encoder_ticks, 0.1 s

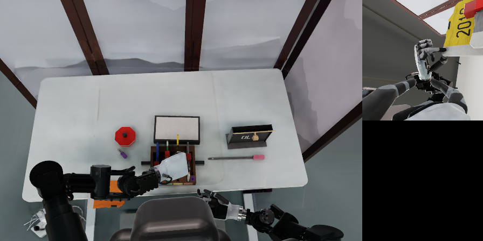R joints 18 -45 14 91 54 36 -30, 247 -110 169, 50 55 67, 20 68 -71, 23, tips -29 132 183, -35 171 192, -34 130 137, -57 132 135, -75 133 133. L joints -75 25 -7 -115 127 -29 15, 333 -23 191, 29 0 -96, 1 -100 1, 5, tips 45 135 178, 51 158 186, 48 129 136, 70 131 131, 89 132 128. Camera 1 -12 1275, 43 -2 -90, -1 -100 2
2256,1535,2209,3079,2662,2456,1711,23,-29,132,183,-35,171,192,-34,130,137,-57,132,135,-75,133,133,1194,2327,1963,735,3498,1722,2214,5,45,135,178,51,158,186,48,129,136,70,131,131,89,132,128

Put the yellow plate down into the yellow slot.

2256,1535,2209,3079,2662,2456,1711,28,-29,133,182,-35,171,192,-34,130,137,-57,132,135,-75,133,133,1213,2320,1981,745,3520,1738,2222,0,45,135,179,51,158,186,48,129,136,70,131,131,89,132,128
